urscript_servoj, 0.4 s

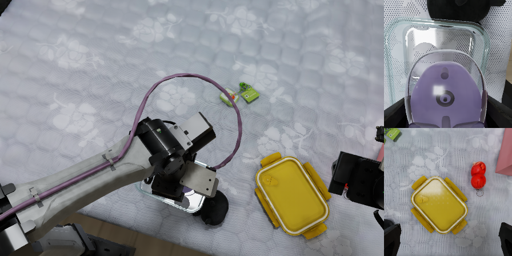R joints -14 75 91 -78 -7 -12, 279 -278 305, 48 0 -87, 0 -100 0, 90. L joints -36 90 67 -64 6 54, 216 47 119, -1 -12 -99, -100 1 1, 61. Camera 81 -24 806, 37 11 -92, 28 -96 0
servoj([-0.2367, 1.3040, 1.5949, -1.3665, -0.1165, -0.2130]) # right
rq_move(0) # right
servoj([-0.6337, 1.5677, 1.1665, -1.1097, 0.1077, 0.9410]) # left
rq_move(81) # left

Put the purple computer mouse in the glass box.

servoj([-0.6410, 1.5841, 1.1091, -1.0185, 0.1438, 1.0098]) # left
rq_move(93) # left
